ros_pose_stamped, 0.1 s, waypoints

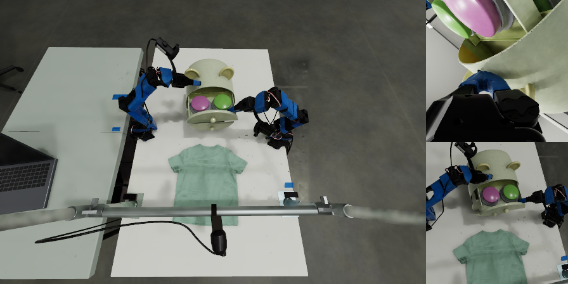R 19 -88 211, 4 74 -67, -39 63 67, 0. L 114 66 242, 33 -82 -47, 56 57 -60, 0. Camera -275 -21 671, 33 1 -94, 6 -100 1
right_pose: {position: {x: 0.0190, y: -0.0875, z: 0.2107}, orientation: {x: -0.173, y: 0.898, z: 0.391, w: 0.100}}
right_gripper: {position: 0.0000}
left_pose: {position: {x: 0.1138, y: 0.0664, z: 0.2415}, orientation: {x: 0.188, y: 0.835, z: -0.424, w: 0.295}}
left_gripper: {position: 0.0000}

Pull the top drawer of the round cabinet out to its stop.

right_pose: {position: {x: 0.0098, y: -0.0888, z: 0.2099}, orientation: {x: -0.169, y: 0.899, z: 0.390, w: 0.102}}
left_pose: {position: {x: 0.1139, y: 0.0660, z: 0.2306}, orientation: {x: 0.189, y: 0.835, z: -0.423, w: 0.295}}
